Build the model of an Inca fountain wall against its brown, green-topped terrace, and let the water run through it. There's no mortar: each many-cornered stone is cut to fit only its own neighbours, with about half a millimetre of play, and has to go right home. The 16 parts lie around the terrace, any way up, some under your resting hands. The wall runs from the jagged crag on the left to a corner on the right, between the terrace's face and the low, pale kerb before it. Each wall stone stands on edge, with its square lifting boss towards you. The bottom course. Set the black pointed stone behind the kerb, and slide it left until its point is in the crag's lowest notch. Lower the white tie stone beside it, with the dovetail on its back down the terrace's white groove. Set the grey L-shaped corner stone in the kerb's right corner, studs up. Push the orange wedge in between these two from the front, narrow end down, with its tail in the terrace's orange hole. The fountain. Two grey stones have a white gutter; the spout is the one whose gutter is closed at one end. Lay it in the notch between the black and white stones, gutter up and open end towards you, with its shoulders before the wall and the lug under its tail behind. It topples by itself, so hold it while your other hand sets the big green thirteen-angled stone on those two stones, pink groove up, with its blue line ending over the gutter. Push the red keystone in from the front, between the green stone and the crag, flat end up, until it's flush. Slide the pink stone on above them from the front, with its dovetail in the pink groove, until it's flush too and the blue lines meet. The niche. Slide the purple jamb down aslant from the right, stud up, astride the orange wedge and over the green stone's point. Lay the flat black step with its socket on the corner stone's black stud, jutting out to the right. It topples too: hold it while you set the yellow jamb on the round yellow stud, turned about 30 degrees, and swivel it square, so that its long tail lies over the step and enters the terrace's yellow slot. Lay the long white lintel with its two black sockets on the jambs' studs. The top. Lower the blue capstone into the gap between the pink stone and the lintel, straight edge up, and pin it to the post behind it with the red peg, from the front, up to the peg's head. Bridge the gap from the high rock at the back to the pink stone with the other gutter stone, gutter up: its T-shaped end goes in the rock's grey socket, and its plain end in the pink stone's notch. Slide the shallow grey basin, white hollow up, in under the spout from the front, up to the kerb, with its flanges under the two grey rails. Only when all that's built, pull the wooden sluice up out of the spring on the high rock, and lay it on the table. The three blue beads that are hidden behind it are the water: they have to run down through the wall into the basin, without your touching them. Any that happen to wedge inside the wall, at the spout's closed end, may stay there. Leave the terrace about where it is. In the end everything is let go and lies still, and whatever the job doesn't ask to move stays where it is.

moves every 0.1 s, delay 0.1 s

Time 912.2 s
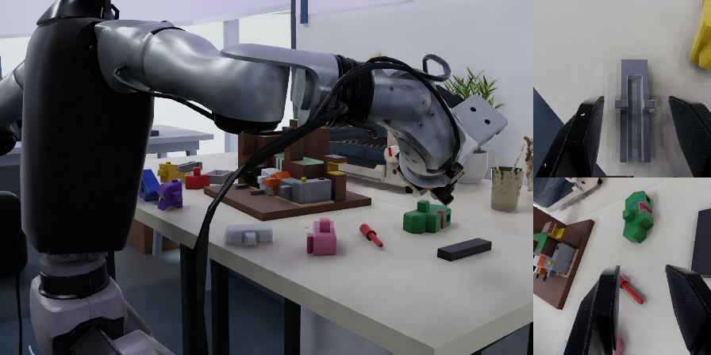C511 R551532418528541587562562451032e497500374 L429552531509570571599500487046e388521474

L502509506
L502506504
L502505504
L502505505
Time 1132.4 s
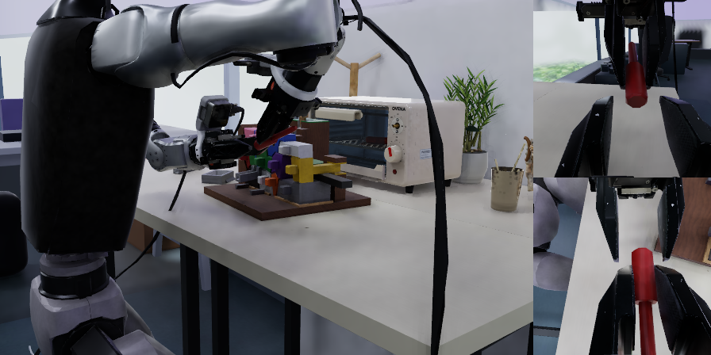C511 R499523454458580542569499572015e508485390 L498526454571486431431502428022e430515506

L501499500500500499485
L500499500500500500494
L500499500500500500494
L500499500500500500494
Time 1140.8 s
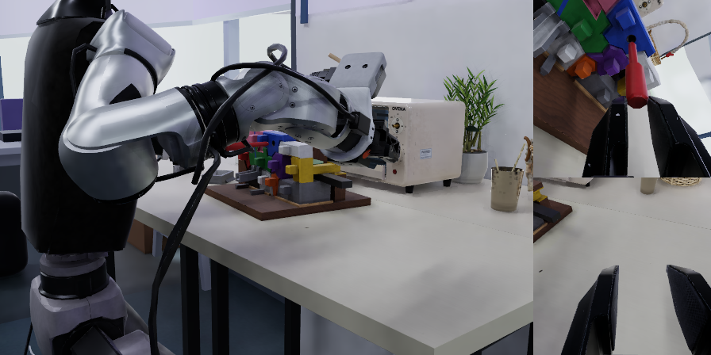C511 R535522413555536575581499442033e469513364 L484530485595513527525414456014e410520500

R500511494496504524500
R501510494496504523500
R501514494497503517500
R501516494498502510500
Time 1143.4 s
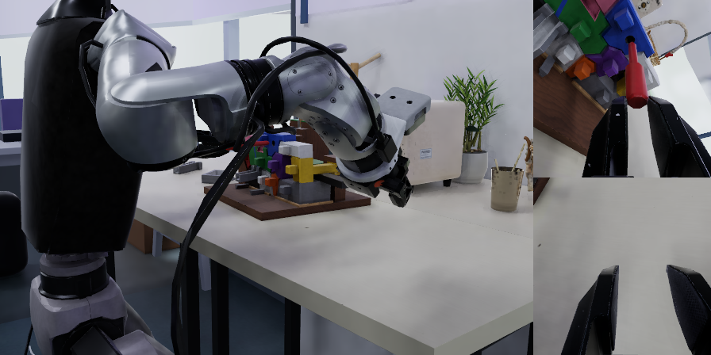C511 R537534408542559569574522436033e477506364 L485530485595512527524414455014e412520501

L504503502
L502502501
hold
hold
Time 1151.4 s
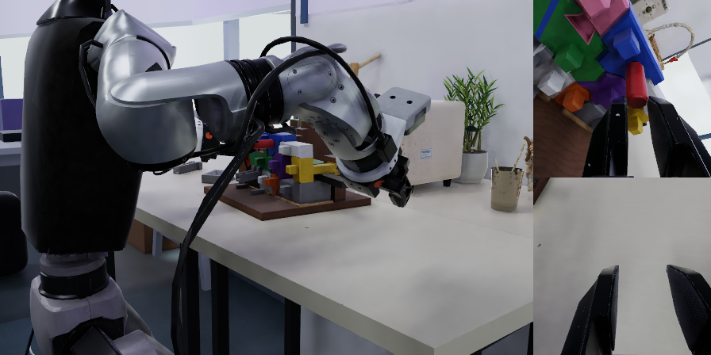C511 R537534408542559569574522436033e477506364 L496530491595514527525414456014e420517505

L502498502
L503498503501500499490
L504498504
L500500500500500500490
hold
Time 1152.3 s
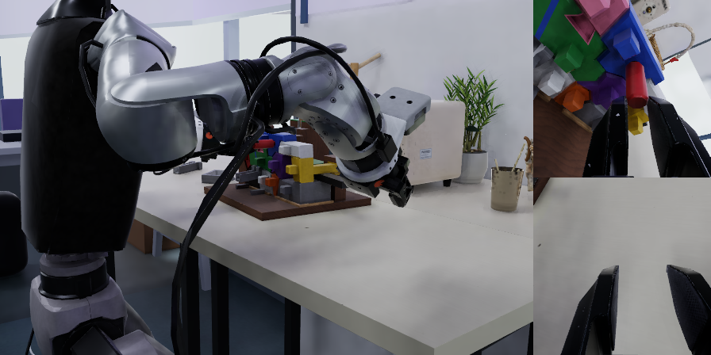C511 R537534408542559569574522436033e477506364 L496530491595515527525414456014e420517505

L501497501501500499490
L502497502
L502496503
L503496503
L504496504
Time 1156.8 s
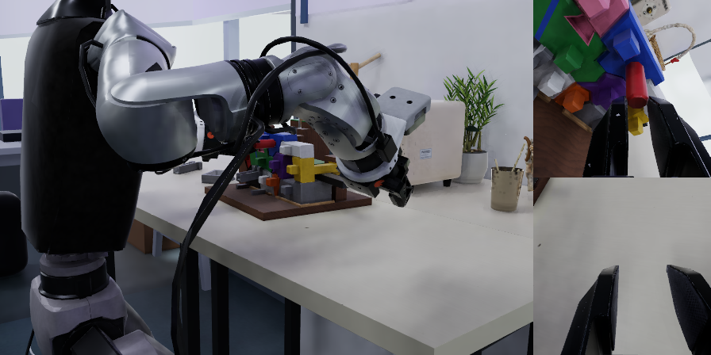C511 R537534408542559569574522436033e477506364 L497530492595515527526414456014e421517505

L502497502
L504497503
L505497504
L505497504
L504496503
L500500500500500500490
hold
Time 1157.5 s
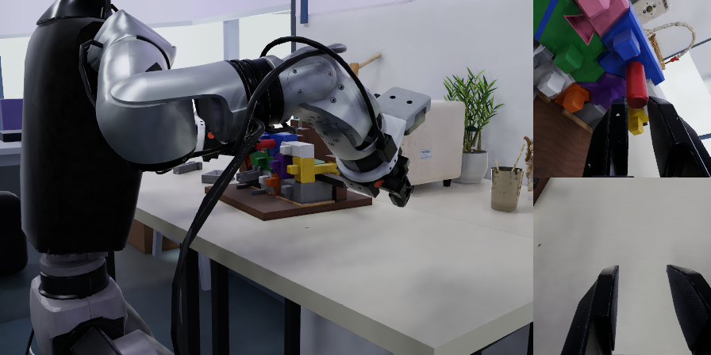C511 R537534408542559569574522436033e477506364 L497530492595515526526414456014e421517505

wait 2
L500499500
L499498499500500499490
L499498499
L500497500
L501498501500499498490
L501497501
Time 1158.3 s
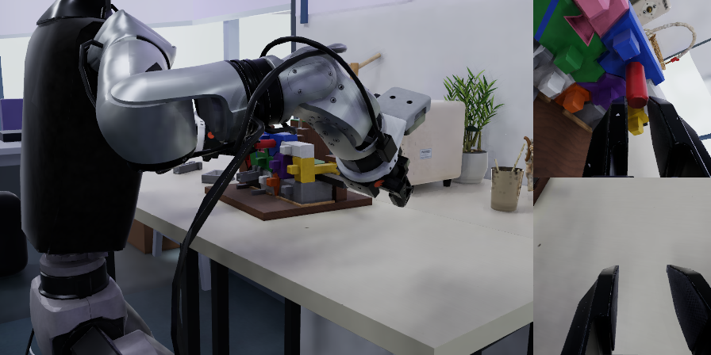C511 R537534408542559569574522436033e477506364 L497530492595515527526414456014e421517505

L501497502
L502497502
L503497503
L504497504
L504497503
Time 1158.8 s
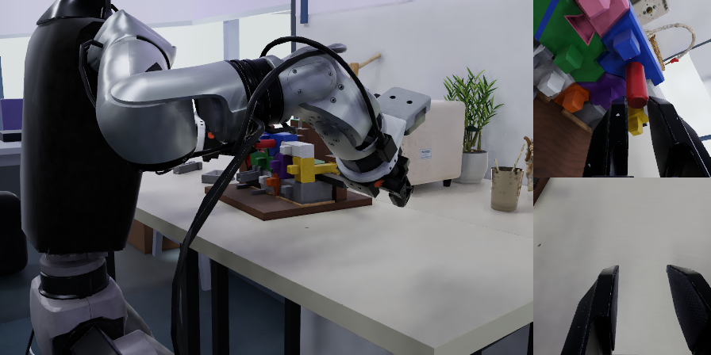C511 R537534408542559569574522436033e477506364 L497530492595515527526414457014e421517505

L500500500500500500490
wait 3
L499499500
L498498501501500499490
L499497501
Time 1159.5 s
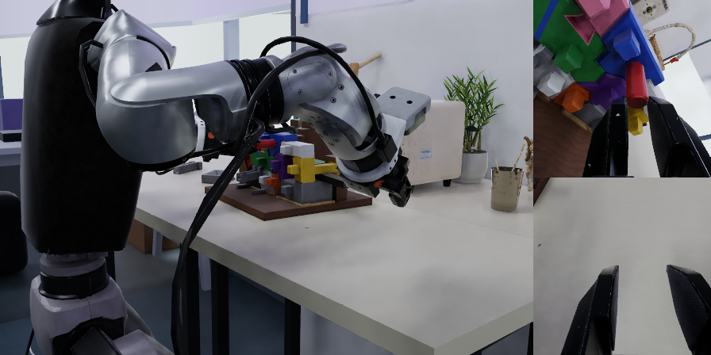C511 R537534408542559569574522436033e477506364 L497530492595515527526414457014e421517505

L499497501
L500497502
L500497502
L501497503
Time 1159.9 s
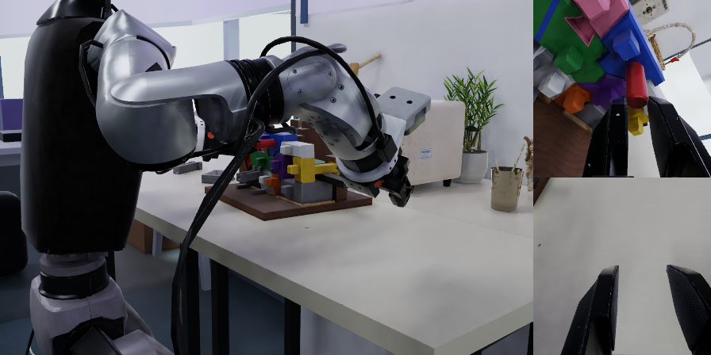C511 R537534408542559569574522436033e477506364 L497530492595515527526414456014e421517505

L501496503500499498490
L502496503
L504496504
L503496504
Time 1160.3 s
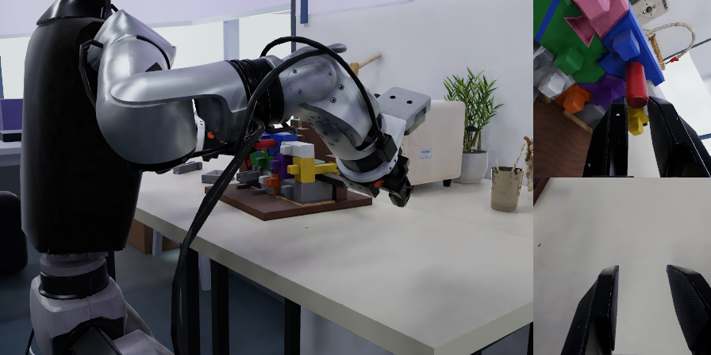C511 R537534408542559569574522436033e477506364 L497530492595515526526414456014e421517505

L503497504
L503496504
L502496504
L502496503
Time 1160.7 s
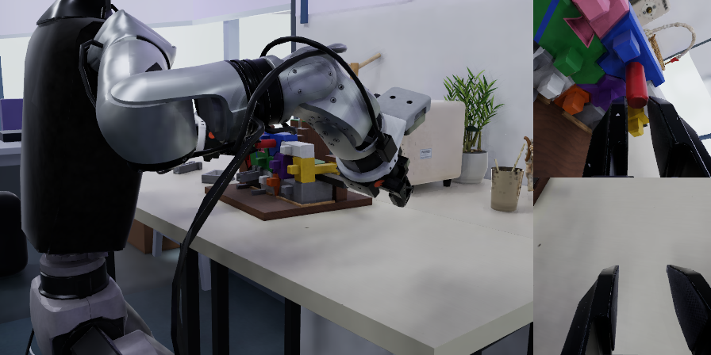C511 R537534408542559569574522436033e477506364 L497530492595515526526414456014e421517505

L502496503
L501496503
L501496503
L500497502
L500498500
L499499499
L498499498500500499490
L499499499
L499498499
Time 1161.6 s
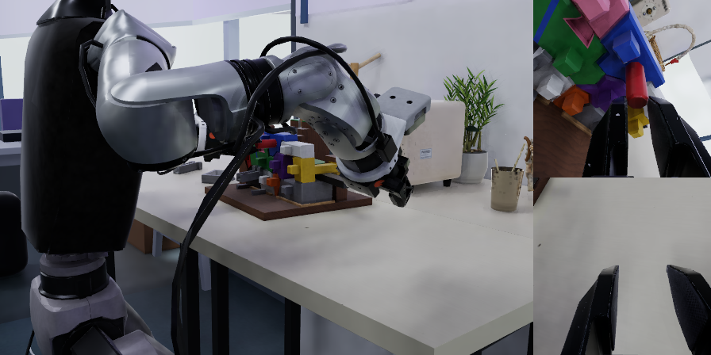C511 R537534408542559569574522436033e477506364 L498530492595514527526414456014e421517505

L500498500
L500498500
L500497501501500499490
L501497501
L501497501
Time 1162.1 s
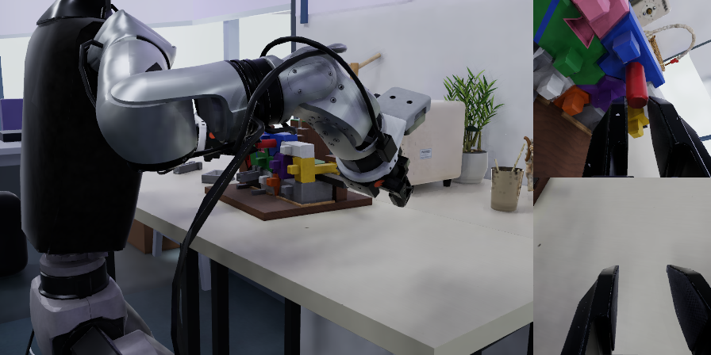C511 R537534408542559569574522436033e477506364 L498530492595515527526414456014e421517505

L501497502
L501497502
L501497502
L501497501
L501497501
L501497501
L501497501
L501497501
L501497501
L500499500
L500502500500500501490
L500501499500500500522
L500501500500500501522
L500501499500500500516
L499502496
L499503496
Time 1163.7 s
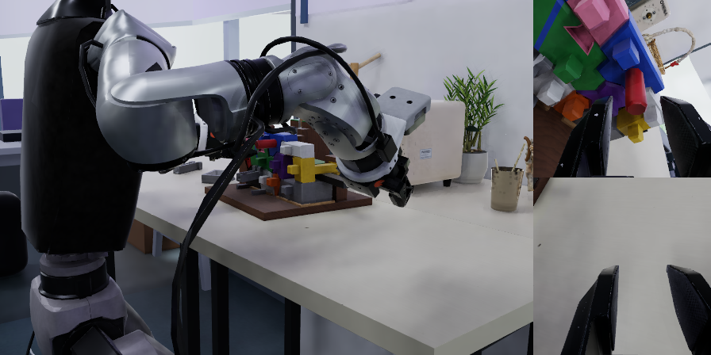C511 R537534408542559569574522436033e477506364 L498530493595514528526414456034e422517505

L499502496
L499502497
L499502497
L500502498
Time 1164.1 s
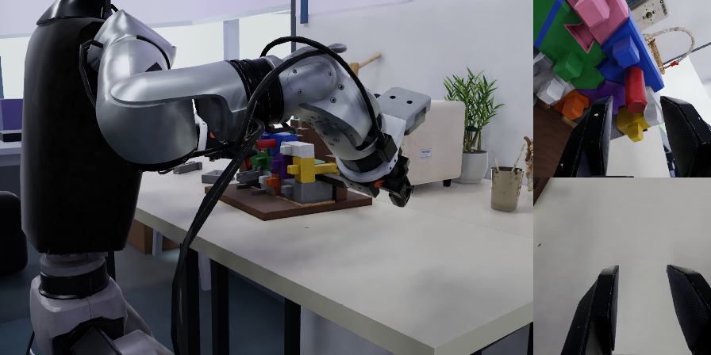C511 R537534408542559569574522436033e477506364 L498530493595514528526414456034e422517505

L496500497
L492499497
L479497493
L468494491
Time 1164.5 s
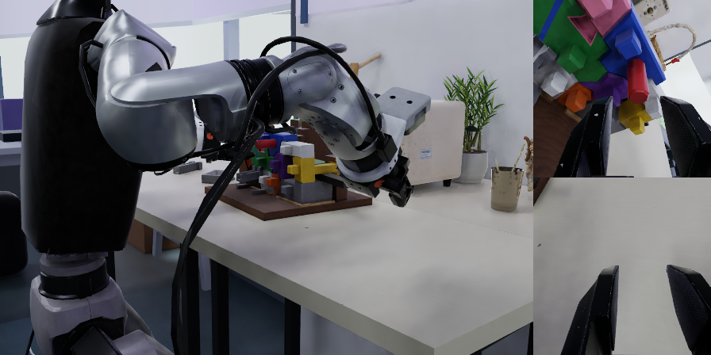C511 R537534408542559569574522436033e477506364 L496530492595515528526414456034e420517505

L474493492
L486491495507501502500
L495493498514500505500
L495499503519500509500
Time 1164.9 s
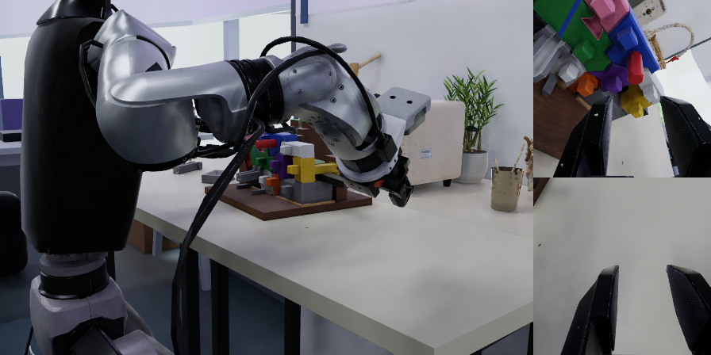C511 R537534408542559569574522436033e477506364 L488529490594516529528417453034e414516504

L496501508520499509500
L495507519519498511500
L493511526518498512500
L490516535516497513500
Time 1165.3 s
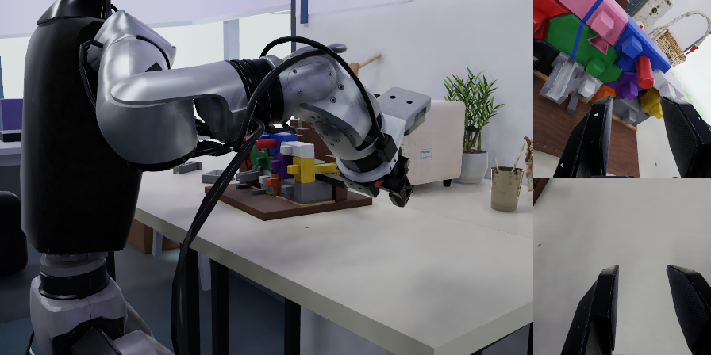C511 R537534408542559569574522436033e477506364 L486530495592519534538436433034e413511506

L488519537513496513500
L489518533510496511500
L488516534508496510500
L487516537507496510500
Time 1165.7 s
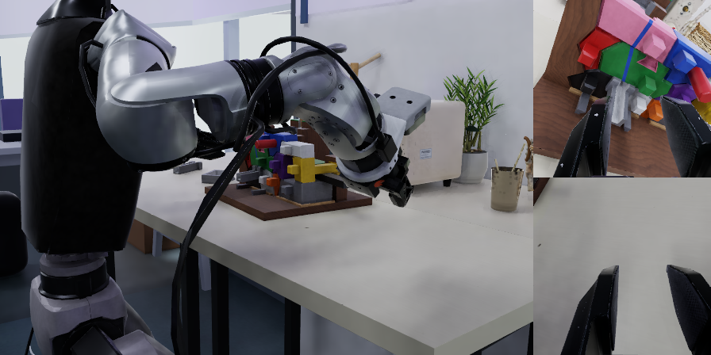C511 R537534408542559569574522436033e477506364 L483534505588524540547451426034e411504508

L484517542507495511500
L489512529504496507500
L488511530504496507500
L486511533505496507500
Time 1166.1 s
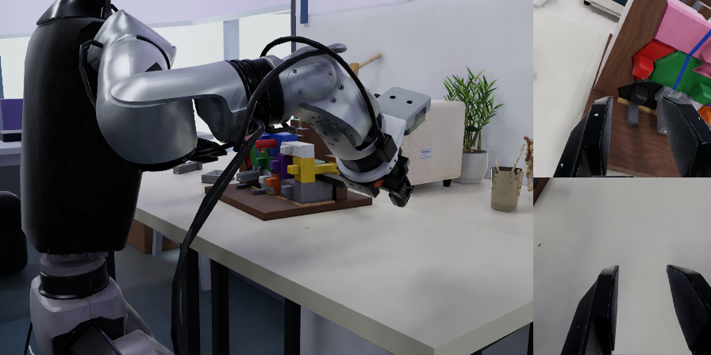C511 R537534408542559569574522436033e477506364 L479539515585529544553461424034e409499508

L481513542506494509500
L486509530504495507500
L485509532503495507500
L483508535504495507500e494495498
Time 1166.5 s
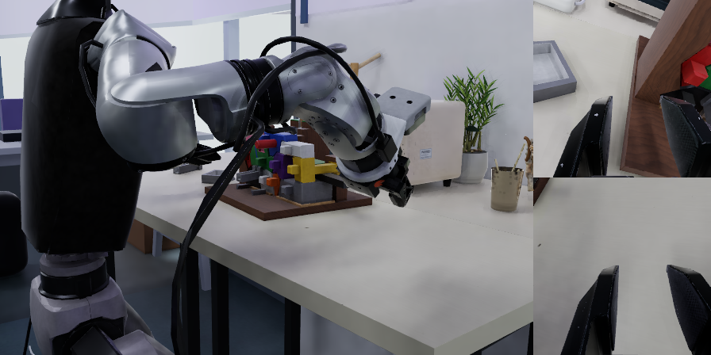C511 R537534408542559569574522436033e477506364 L475542525581534548558469424034e408496508

L479509544505493508500e494495497
L486503533504494505500
L488499534504494504500
L482503537504494506500
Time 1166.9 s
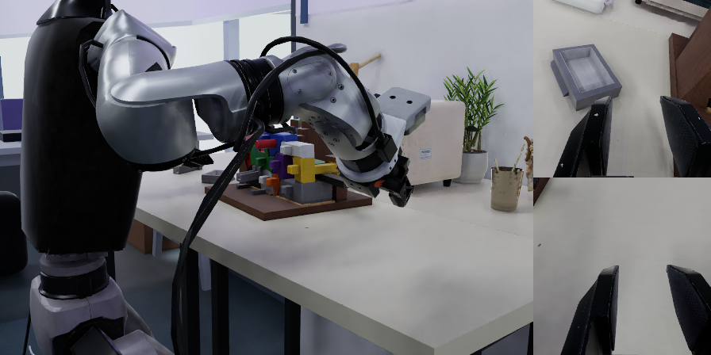C511 R537534408542559569574522436033e477506364 L470545534576538552562477426034e407495507

L477504545505492507500
L483501534504493505500
L482500534503493505500
L479499537503493506500
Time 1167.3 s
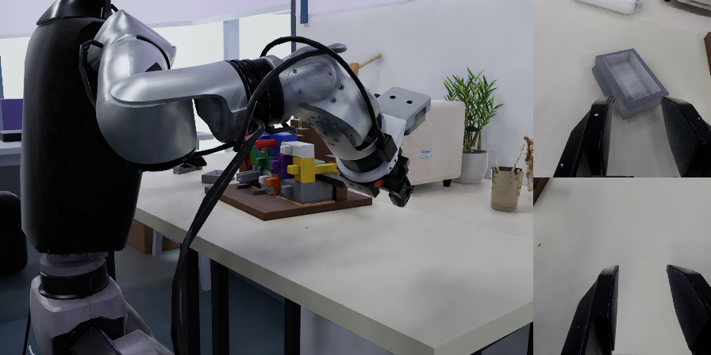C511 R537534408542559569574522436033e477506364 L465548544571541557567483428034e407494507

L473500545504491507500
L480498534504492504500e496503498
L479497534503491504500e496504498
L481493534503491504500
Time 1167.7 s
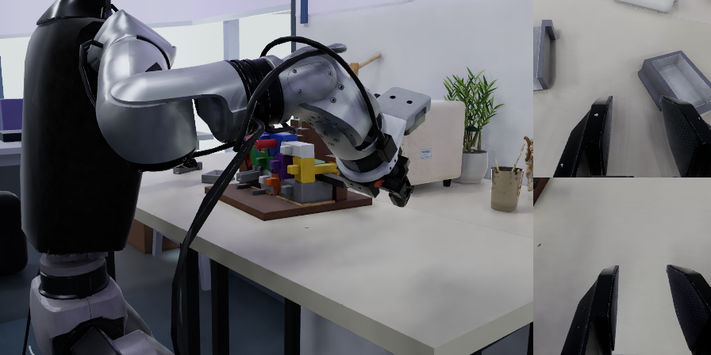C511 R537534408542559569574522436033e477506364 L458550554564546562573490432034e407495507

L483490537504491504500
L481494532503491504500
L485495524502493502500
L486494521502492502500
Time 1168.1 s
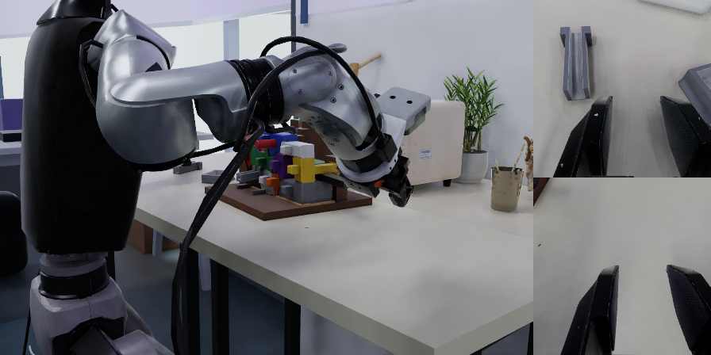C511 R537534408542559569574522436033e477506364 L454550562557548566577495437034e407496507

L488494520502491502500e497505498
L488493519502491502500e496506498
L490491518503492501500
L494487519503493500500
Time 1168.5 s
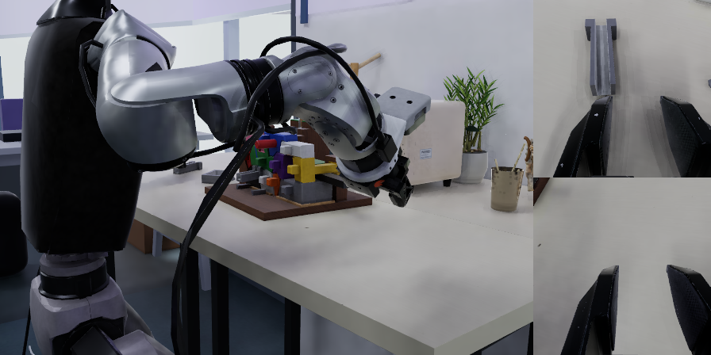C511 R537534408542559569574522436033e477506364 L450551566551550570582498442034e406498507

L492491517502493501500
L490492516502493502500
L490493515502493502500
L492494512502495500500e498504499
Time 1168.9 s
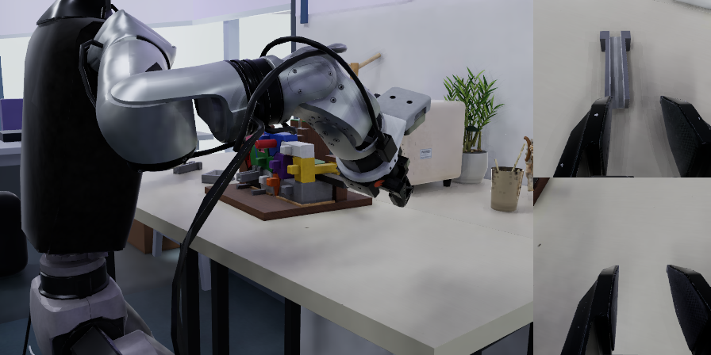C511 R537534408542559569574522436033e477506364 L449550569546551573585500447034e406498507

L494494509502496500500e497504498
L495491508503497499500
L497489509503497499500
L497492507502498499500
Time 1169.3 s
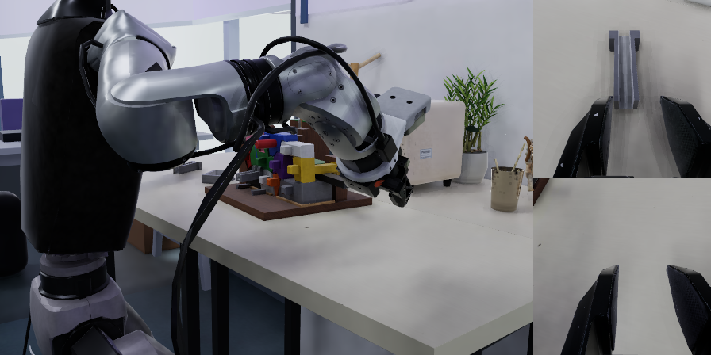C511 R537534408542559569574522436033e477506364 L448550570544551574585501448034e406499507

L497493506
L497494505
L498495504
L498497503
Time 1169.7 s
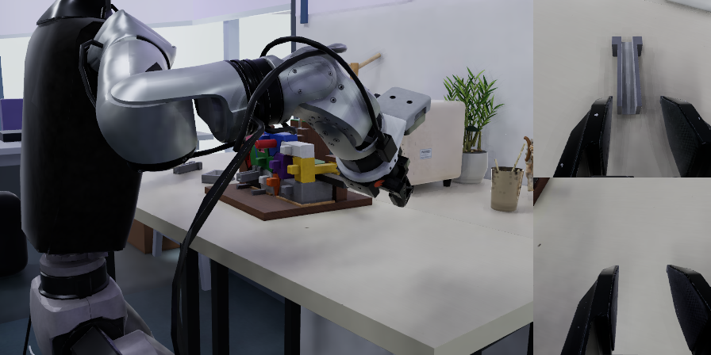C511 R537534408542559569574522436033e477506364 L448549571544550575586501449034e406499507

L498498502
hold
hold
hold
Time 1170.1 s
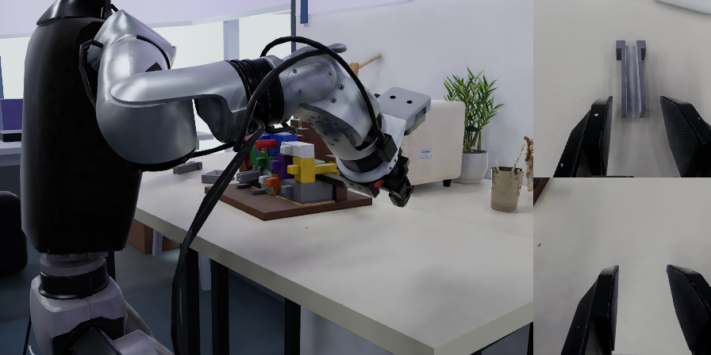C511 R537534408542559569574522436033e477506364 L447549572543550575586501449034e406500507

hold
L504505508
L508509514
L507511514
L502513510499500503500
L502512509499501503500
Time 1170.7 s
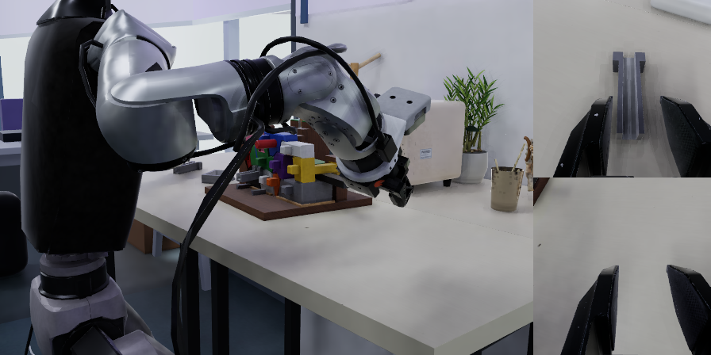C511 R537534408542559569574522436033e477506364 L451550576544548576587499450034e410504508

L503511508
L502510507500501503500
L500508503
L502507502
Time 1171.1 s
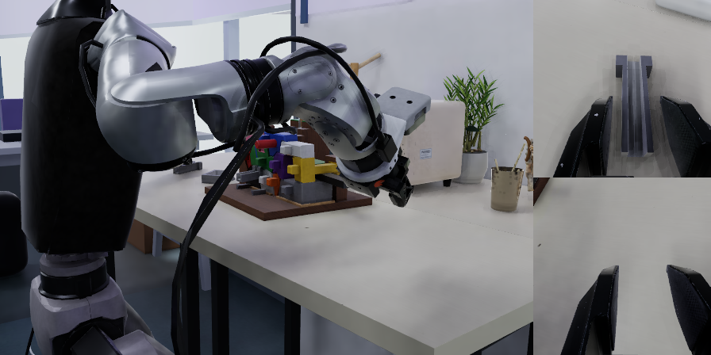C511 R537534408542559569574522436034e477506364 L452552579544548576587499451034e415507508

L504506503
L506508504
L503508503
L501507501
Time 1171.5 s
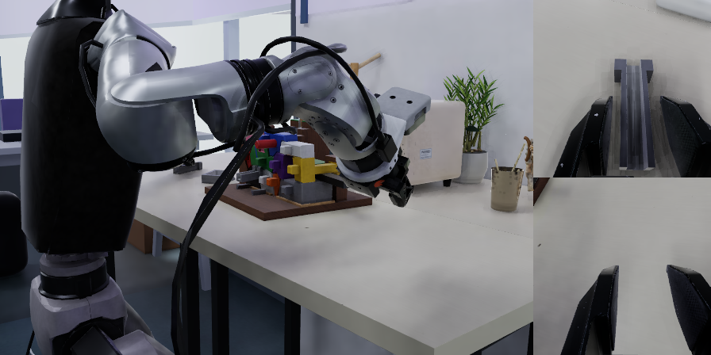C511 R537534408542559569574522436034e477506364 L453553581544548576587499451034e418509508

L501505500
L503504498
L503504497
L503503497
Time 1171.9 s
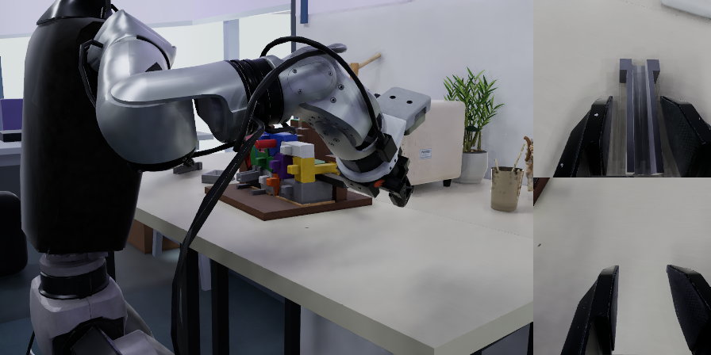C511 R537534408542559569574522436034e477506364 L452554582543548576587500451034e420510508

L502503498
L502502498
L502501499500501501475
L502501499499500500475
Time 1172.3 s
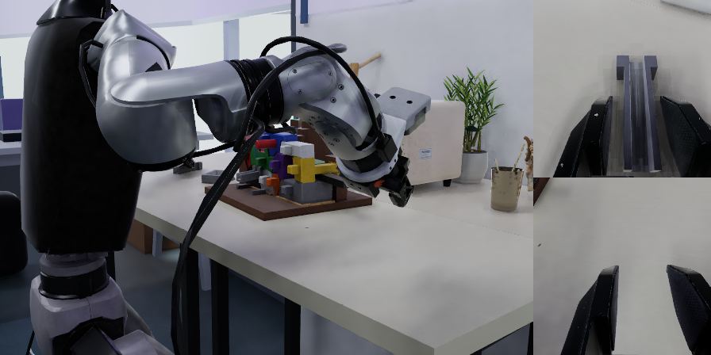C511 R537534408542559569574522436034e477506364 L453554581543549576587501450029e420510508

L500500500500500500486
L501500500500500500490
L500500500500500500490
L500500500500500500490
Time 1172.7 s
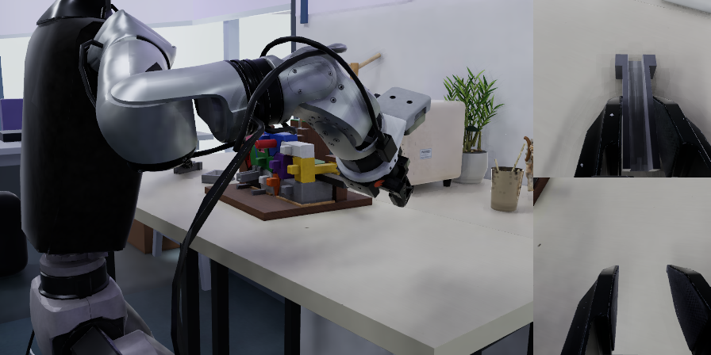C511 R537534408542559569574522436034e477506364 L453554581543550575586501450020e420510508

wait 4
L500494500
L500488500
L505470493
L509455487
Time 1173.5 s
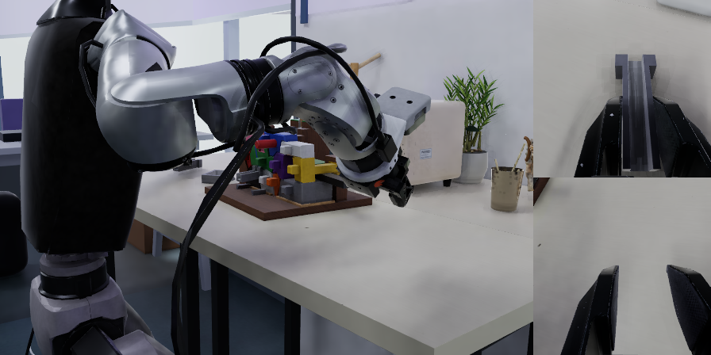C511 R537534408542559569574522436034e477506364 L453552581543550575586503449020e417507509

L521449474499504497490
L532455464497509496490
L536461457497511496490
L537463456498511496490e488473493
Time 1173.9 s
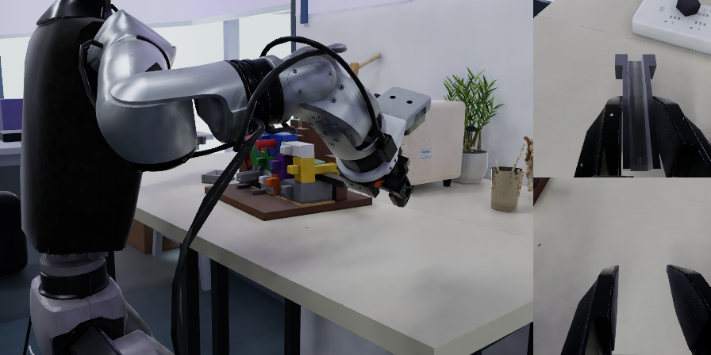C511 R537534408542559569574522436034e477506364 L458534571547550572582504443020e409492508

L534470459498510496490e492481494
L534471463499510496490
L532468469501509495490
L529476469500508497490
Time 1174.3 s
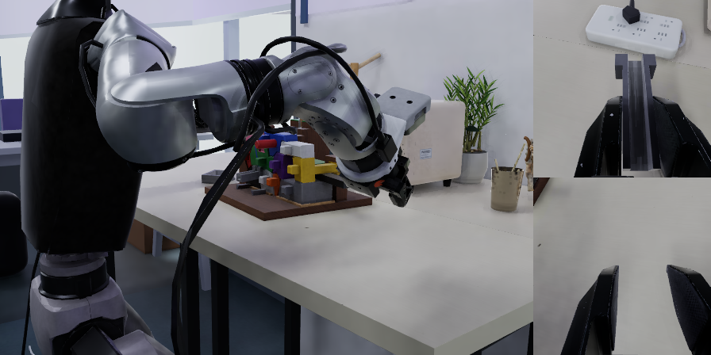C511 R537534408542559569574522436034e477506364 L467527559555551566576502435020e406486506

L527481468500507497490
L527483468500507498490
L527484468500507498490
L528486467499507498490
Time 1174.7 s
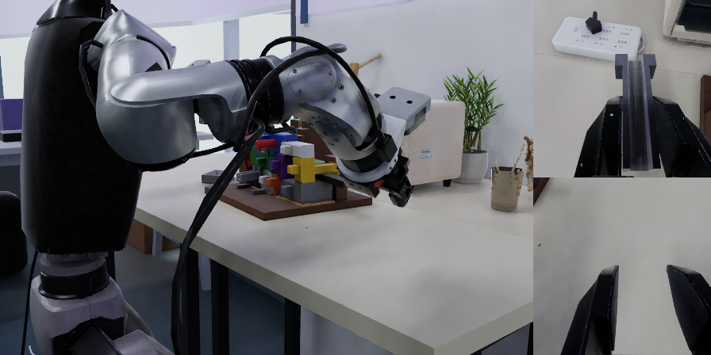C511 R537534408542559569574522436034e477506364 L475521549561550561570501429020e407484506

L527489467499507499490e505524507
L526491467500508499490e510528508
L527490468501508499490
L526487471503508499490
